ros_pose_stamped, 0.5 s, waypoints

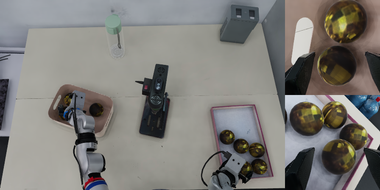R 200 -322 66, 45 -73 -52, -64 -67 38, 68. L 415 364 53, 49 44 -75, -3 -86 -52, 67. Camera 55 58 1079, 39 0 -92, 3 -100 1
right_pose: {position: {x: 0.2004, y: -0.3224, z: 0.0660}, orientation: {x: 0.837, y: -0.239, z: 0.364, w: 0.331}}
right_gripper: {position: 0.0683}
left_pose: {position: {x: 0.4151, y: 0.3643, z: 0.0529}, orientation: {x: -0.933, y: 0.082, z: -0.240, w: 0.256}}
left_gripper: {position: 0.0674}

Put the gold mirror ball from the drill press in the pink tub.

right_pose: {position: {x: 0.1986, y: -0.3430, z: 0.0310}, orientation: {x: 0.866, y: -0.250, z: 0.315, w: 0.298}}
right_gripper: {position: 0.0688}
left_pose: {position: {x: 0.4161, y: 0.3493, z: 0.1185}, orientation: {x: -0.885, y: 0.035, z: -0.347, w: 0.307}}
left_gripper: {position: 0.0678}
